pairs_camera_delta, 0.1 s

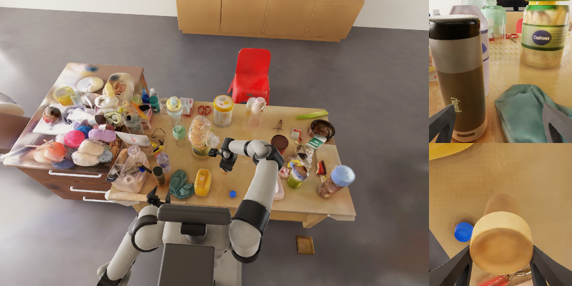R 71 131 1242, -3 57 82, 40 -75 53, 48. L -279 251 1238, 22 -81 54, 97 20 -11, 72. Camera 1263, 2 -56 -83

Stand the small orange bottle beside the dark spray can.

R: position x=-3 y=-6 z=-16 rotation rx=+0.1 ry=+0.3 rz=+0.2 grip=-45 | L: position x=+0 y=+0 z=+0 grip=-1
